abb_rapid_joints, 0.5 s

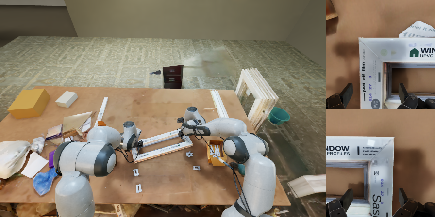R joints -10 44 26 -96 -25 133 8, 653 -195 44, -1 0 -100, 33 -94 -1, 80. L joints -8 23 -3 -129 2 151 -32, 525 236 43, -1 0 -100, 31 -95 0, 80. Camera -49 50 1151, 69 -4 -73, -3 -100 2
T_ROB_R: MoveAbsJ [-9.6,44.3,26.1,-96.0,-24.9,133.4,7.9], vmax, fine, tool0;
T_ROB_R: g_MoveTo 80.4;
T_ROB_L: MoveAbsJ [-8.3,23.0,-3.5,-128.9,2.4,151.2,-32.2], vmax, fine, tool0;
T_ROB_L: g_MoveTo 79.6;

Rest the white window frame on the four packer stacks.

T_ROB_R: MoveAbsJ [-8.8,47.2,24.8,-95.5,-26.2,136.4,8.9], vmax, fine, tool0;
T_ROB_R: g_MoveTo 40.2;
T_ROB_L: MoveAbsJ [-8.4,26.7,-3.2,-128.4,3.0,154.9,-32.2], vmax, fine, tool0;
T_ROB_L: g_MoveTo 39.8;
